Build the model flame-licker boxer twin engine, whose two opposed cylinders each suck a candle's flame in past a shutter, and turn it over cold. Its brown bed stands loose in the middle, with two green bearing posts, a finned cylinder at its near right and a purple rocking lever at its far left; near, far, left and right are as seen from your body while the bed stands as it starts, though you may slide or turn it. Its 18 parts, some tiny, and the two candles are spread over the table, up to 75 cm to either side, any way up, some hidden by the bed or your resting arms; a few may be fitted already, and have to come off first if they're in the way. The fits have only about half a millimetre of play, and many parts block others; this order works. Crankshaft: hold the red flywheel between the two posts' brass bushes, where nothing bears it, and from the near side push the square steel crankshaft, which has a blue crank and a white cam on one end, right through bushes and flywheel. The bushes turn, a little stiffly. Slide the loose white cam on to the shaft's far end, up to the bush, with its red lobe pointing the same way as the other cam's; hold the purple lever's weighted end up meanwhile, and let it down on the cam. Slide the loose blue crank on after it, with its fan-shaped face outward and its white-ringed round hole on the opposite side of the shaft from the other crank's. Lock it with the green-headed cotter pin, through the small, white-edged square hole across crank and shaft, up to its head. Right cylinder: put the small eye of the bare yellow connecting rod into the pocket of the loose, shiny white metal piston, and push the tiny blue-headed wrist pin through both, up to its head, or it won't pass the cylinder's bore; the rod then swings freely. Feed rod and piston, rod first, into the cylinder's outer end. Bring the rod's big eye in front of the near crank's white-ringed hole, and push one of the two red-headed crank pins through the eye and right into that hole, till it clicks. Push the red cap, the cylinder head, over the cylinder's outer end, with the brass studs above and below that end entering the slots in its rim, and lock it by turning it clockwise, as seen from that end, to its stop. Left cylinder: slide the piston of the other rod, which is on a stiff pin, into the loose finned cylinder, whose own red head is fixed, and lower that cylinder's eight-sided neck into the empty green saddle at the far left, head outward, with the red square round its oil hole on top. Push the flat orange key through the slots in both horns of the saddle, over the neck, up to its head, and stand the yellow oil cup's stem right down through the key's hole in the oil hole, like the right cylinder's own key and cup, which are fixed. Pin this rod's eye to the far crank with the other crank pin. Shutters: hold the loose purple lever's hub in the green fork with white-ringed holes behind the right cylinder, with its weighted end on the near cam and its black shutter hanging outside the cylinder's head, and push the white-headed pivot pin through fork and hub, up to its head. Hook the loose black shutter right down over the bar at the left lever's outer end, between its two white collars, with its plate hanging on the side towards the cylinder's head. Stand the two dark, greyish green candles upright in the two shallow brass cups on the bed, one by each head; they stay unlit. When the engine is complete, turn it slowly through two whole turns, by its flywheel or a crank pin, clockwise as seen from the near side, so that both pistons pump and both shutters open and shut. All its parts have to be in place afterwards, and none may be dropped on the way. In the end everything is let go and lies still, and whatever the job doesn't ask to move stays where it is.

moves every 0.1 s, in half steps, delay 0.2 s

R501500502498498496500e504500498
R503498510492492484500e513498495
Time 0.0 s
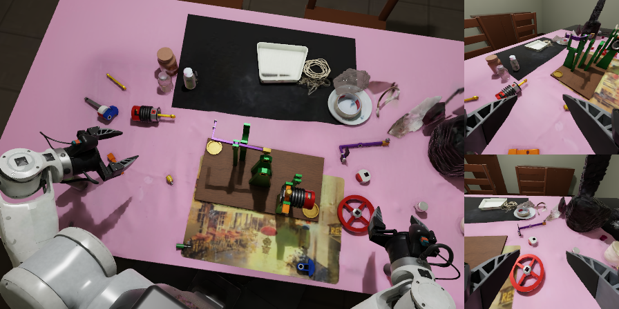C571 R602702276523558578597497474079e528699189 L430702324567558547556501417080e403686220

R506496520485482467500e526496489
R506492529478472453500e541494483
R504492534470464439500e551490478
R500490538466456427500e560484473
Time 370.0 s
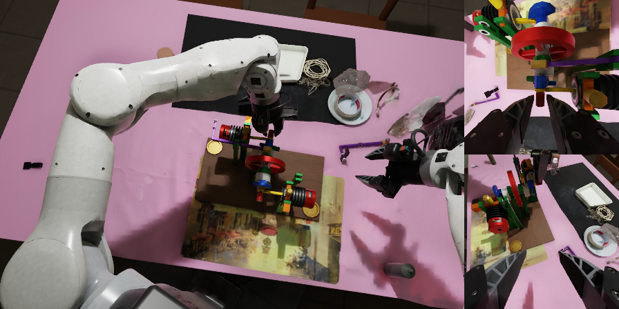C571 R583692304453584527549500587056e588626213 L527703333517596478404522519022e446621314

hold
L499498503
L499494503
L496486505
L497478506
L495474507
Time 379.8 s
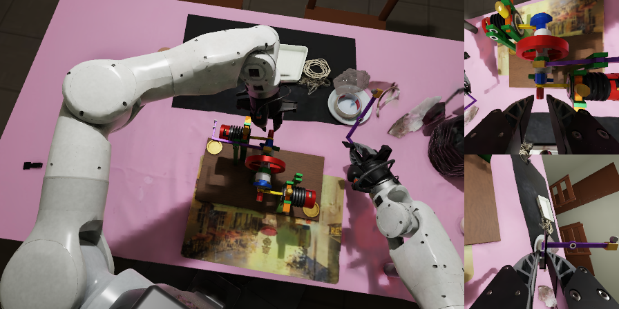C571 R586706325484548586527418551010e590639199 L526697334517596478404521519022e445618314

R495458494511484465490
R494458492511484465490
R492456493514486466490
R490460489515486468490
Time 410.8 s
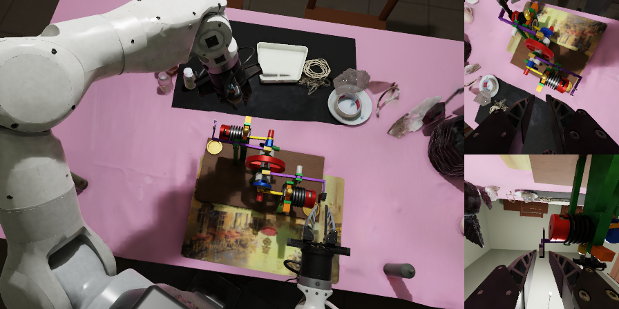C571 R555694280518493598402507518020e589646181 L505676341525596486406520472019e437582299

hold
hold
L494504505500498500500e496502502
L476514519499492498500e491506505
L451530535497482499500e481510508
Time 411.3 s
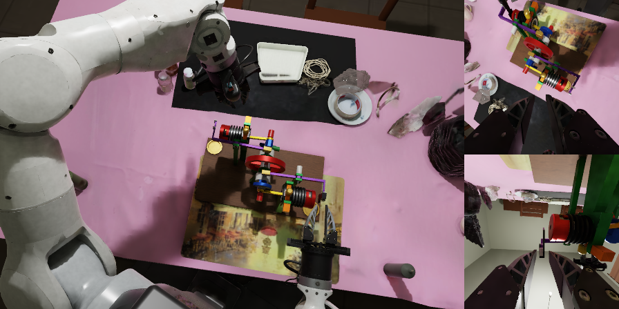C571 R555694280518493598402507518020e589646181 L504675342524596486406520471019e436582299

L420546551496472500500e474516511
L394560560493466499500e466522513
L366574563493460499500e460526514
L339584560494454501500e453530513
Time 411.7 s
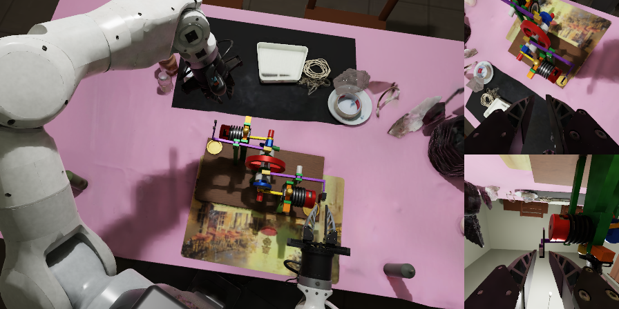C571 R555694280518493598402507518020e589646181 L490683351528595488413520455019e431585301

L314592550494450505500e447534512
L292600535493446508500e447538510
L277602513493446508500e446540508
L262602490493446513500e444540505
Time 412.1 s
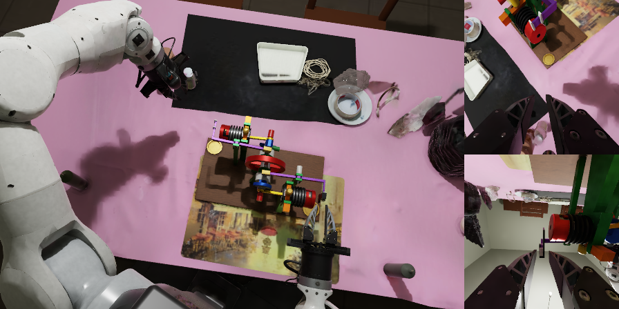C571 R555694280518493598402507518020e589646181 L460699361530595493430517430019e422590303

L255596468494448514500e442542501
L256588443493450517500e444542496
L262576422492452520500e446540492
L277562407495458521500e451536489
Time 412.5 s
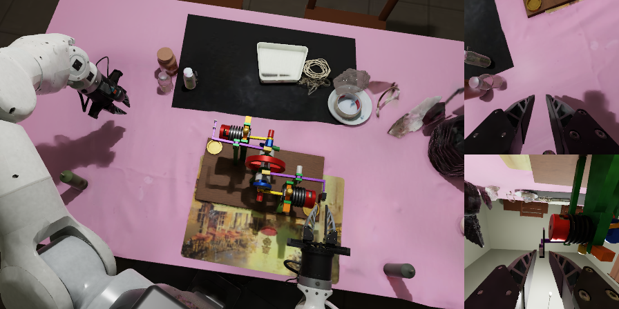C571 R555694280518493598402507518020e589646181 L407720356523597500464509407019e409599303

L298548398495464521500e456534489
L320536394492468520500e460532489
L347524402494474519500e467528488
L377514416495480516500e474522489
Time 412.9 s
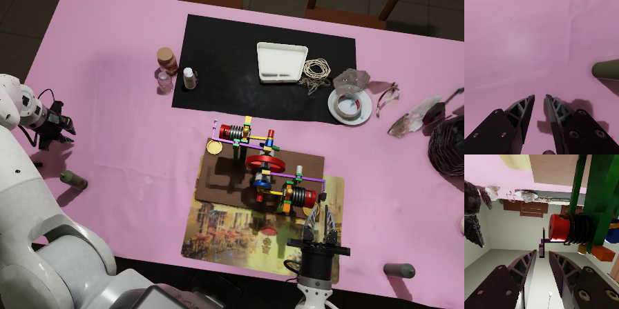C571 R555694280518493598402507518020e589646181 L367731337509600501490502401019e400606301

L411508434497486511500e480516492
L448502462499492507500e488510495
L476500485e496502497
L495498498
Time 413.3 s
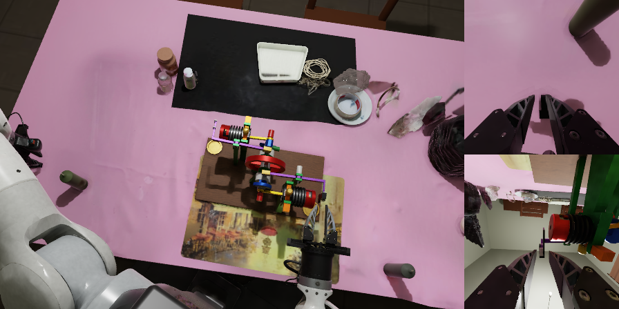C571 R555694280518493598402507518020e589646181 L349733324502600499500499400019e396609299

hold
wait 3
L501510502500498500505
L501520502501498502505
L500520500
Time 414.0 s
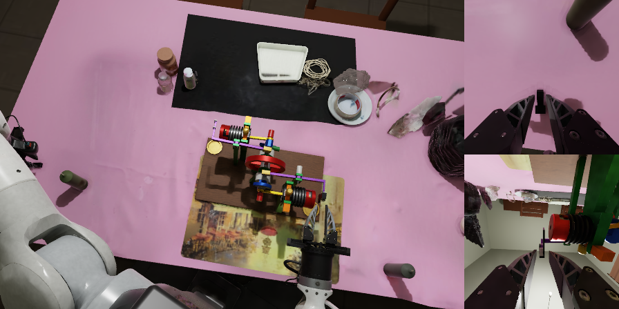C571 R555694280518493598402507518020e589646181 L348733323501600499502499400020e395610299

L500518500
L498518501
L499518498
L499516498
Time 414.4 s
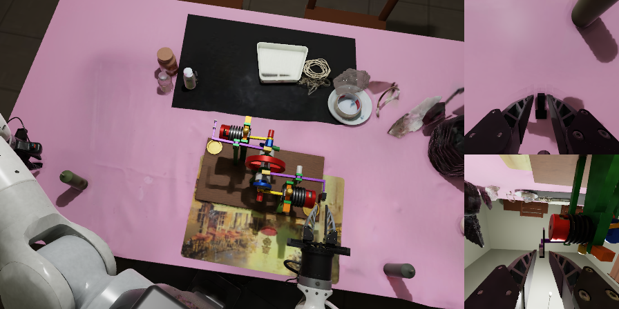C571 R555694280518493598402507518020e589646181 L348737323500600500502500400023e394612299

L497514499
L497510499
L496508497
L497504499
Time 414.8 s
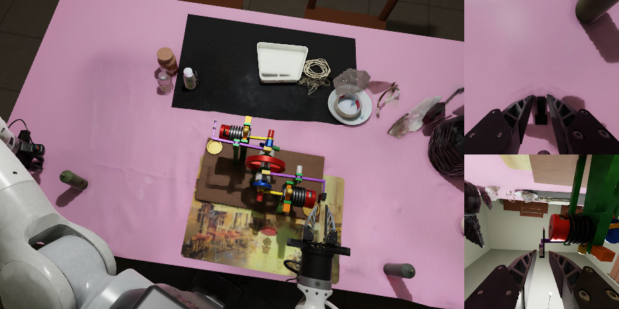C571 R555694280518493598402507518020e589646181 L348740323500600500502500400023e393614298

hold
L497500499498500501476
L497500499498500501476
L497500499500500500487
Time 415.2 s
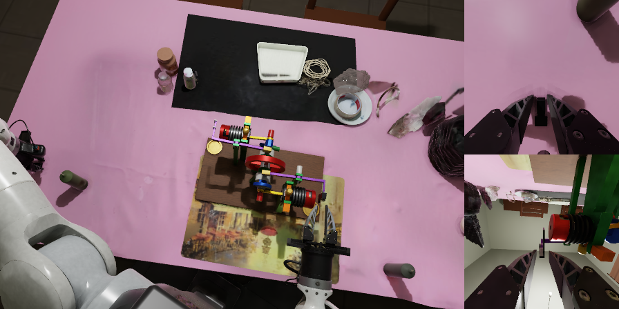C571 R555694280518493598402507518020e589646181 L348740323500600500502500400018e392615298

L497500499500500500487
L497500499501500502487
hold
hold
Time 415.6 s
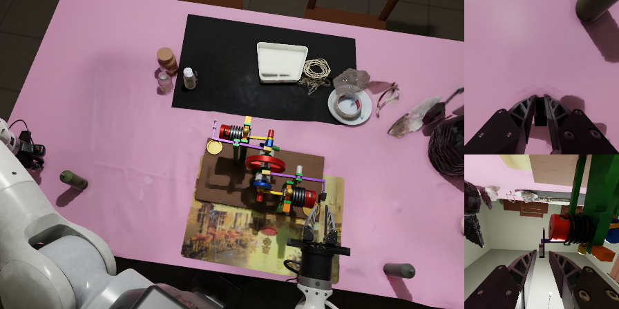C571 R555694280518493598402507518020e589646181 L348740323500600500502500400013e393614298

L499494498
L499486498
L499476503
L499472503
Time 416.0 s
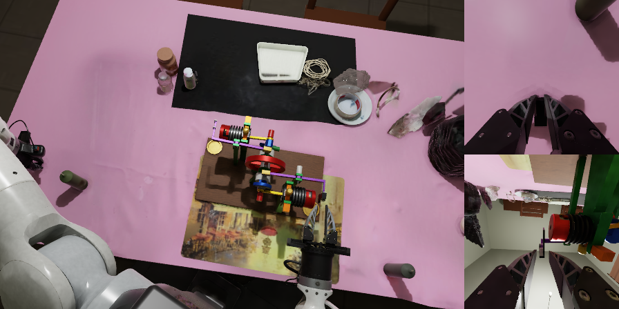C571 R555694280518494598402507518020e589646181 L348739323499600500502500400013e393613299

L500470500
L500482500
L498494501
hold
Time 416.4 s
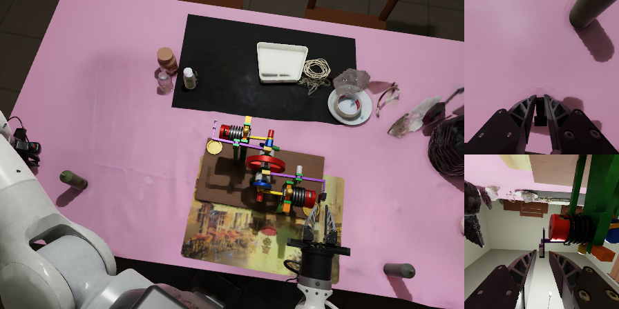C571 R555694280518494598402507518020e589646181 L348735323499600500502500400013e395610299

hold
L527488504498498492490e508488503
L592452512494496476490e531456507
L658404521493498461490e556416504
L683368521498500454490e570394491
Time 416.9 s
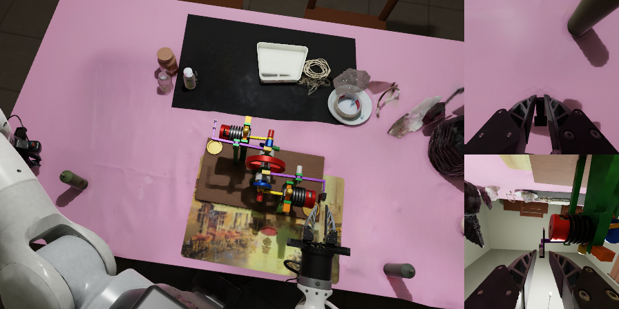C571 R555694280518494598402507518020e589646181 L356731323508600497504497400013e399605299

L659366509501500459490e563398478
L601404499501500472490e542430478
L541458497501500488490e519470488
L507492496
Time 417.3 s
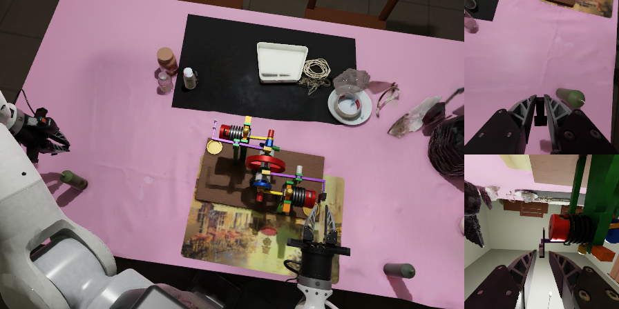C571 R555694280518494598402507518020e589646181 L385709326533594497503495400013e409591298

hold
hold
hold
L522502504500500496490e496500497
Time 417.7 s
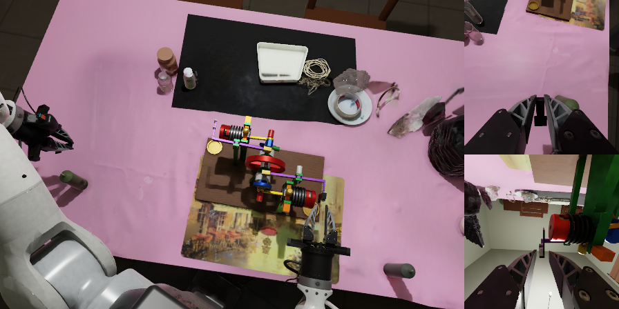C571 R555694280518494598402507518020e589646181 L388706326536593497503495400013e410588296

L580502515501498477490e481500490
L660492529501496450490e461504482
L725462538500498430490e444510475
L762410543501506416490e437514470
L769350535503514406490e436522468
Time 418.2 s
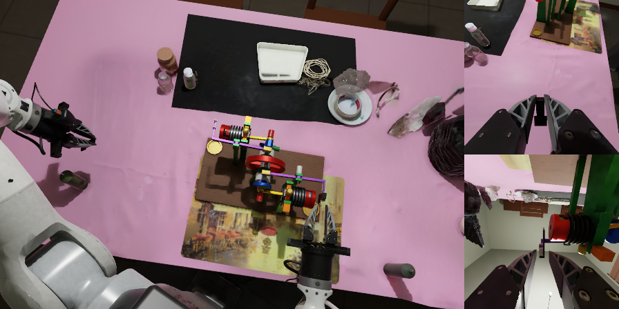C571 R555694280518494598402507518020e589646181 L410704330557582497504494400013e405588294

L739306517504520408490e441526470
L688290496506524418490e449526472
L628314485509522435490e462522479
L569376484506516461490e477514487
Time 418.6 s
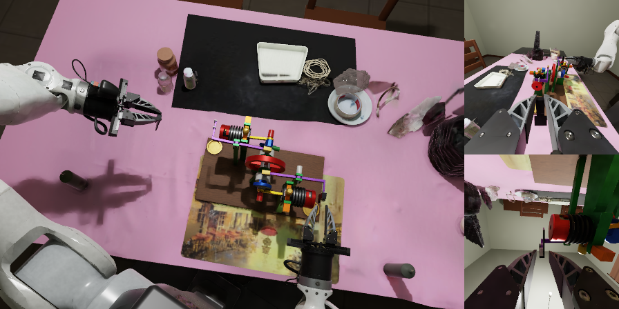C571 R555694280518494598402507518020e589646181 L460673334594533489491495401013e394592289

L525448491503508485490e491506496
L506488499
hold
hold
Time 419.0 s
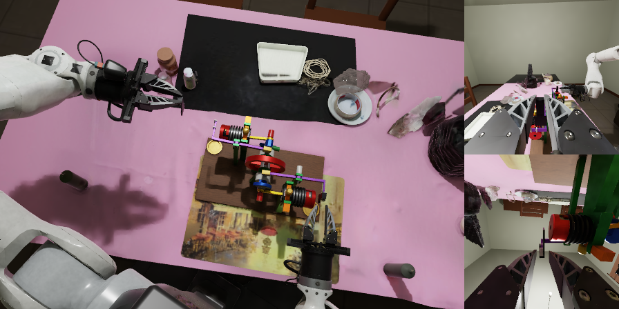C571 R555694280518494598402507518020e589646181 L473652332598511481481502402013e389595286

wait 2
L504502498e501502502
L512510496498502501490e502506508
L524520494498506501490e507516517
L534530491498508501490e509524527
L540536490496510502490e511530530
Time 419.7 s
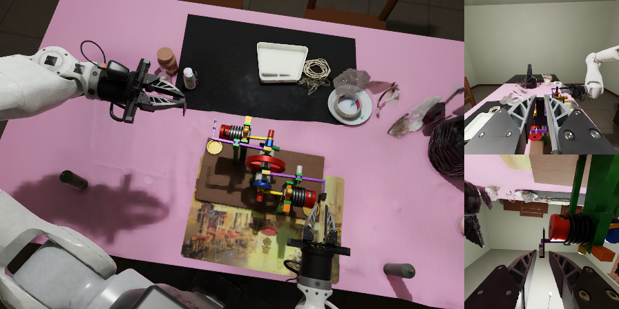C571 R555694280518494598402507518020e589646181 L475654332597510479479501402013e390597288

L545542487496510502490e512538532
L546546489497508499490e510546533
L546548489496508497490e510552531
L542548494e507554526
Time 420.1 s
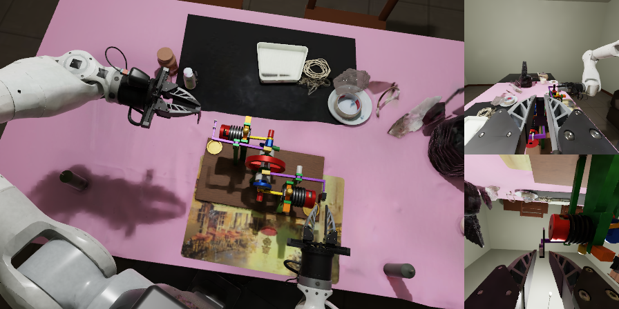C571 R555694280518494598402507518020e589646181 L484662329596511473472500404013e392604294

L537548497e501556520
L530544502499498498490e498556514
L523542508498496496490e496554509
L514540513499492498490e493550504
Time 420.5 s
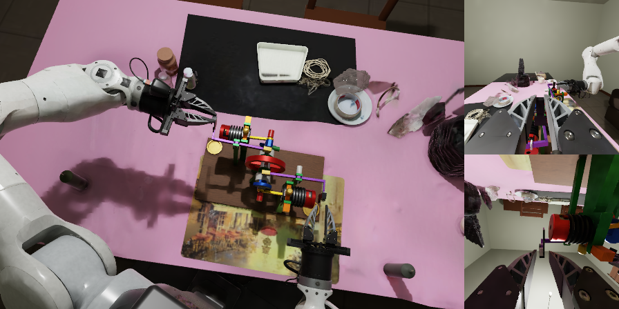C571 R555694280518494598402507518020e589646181 L492671329595509471471499404013e393614298

L505540518500490500490e490544498
L499534519503490501490e490538494
L495530521503490501490e490532494
L494524519503492501490e492526493
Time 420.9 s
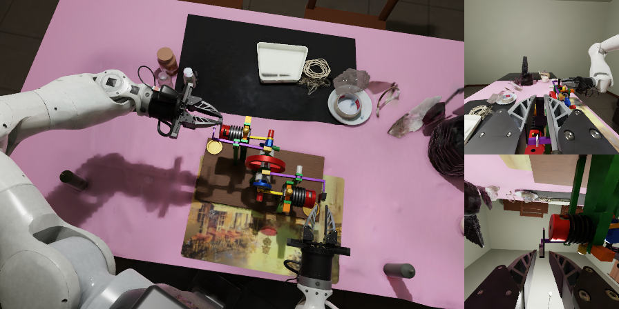C571 R555694280518494598402507518020e589646181 L493678332597509476476500403013e391623298

L492518515501494502490e493518495
L494512510e495510496
L497506504e497504499
hold
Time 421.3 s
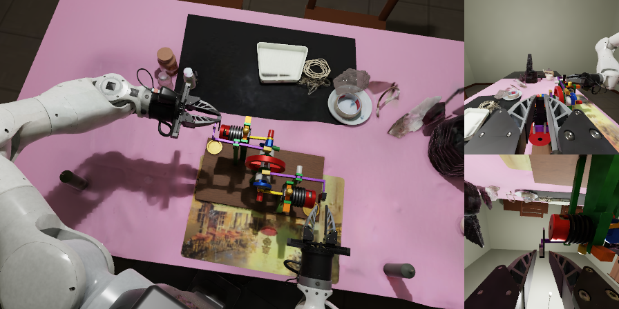C571 R555694280518494598402507518020e589646181 L492682335598510481480501402013e390627297

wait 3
L498504501
L496506502
L496508502498498501490
L497506499
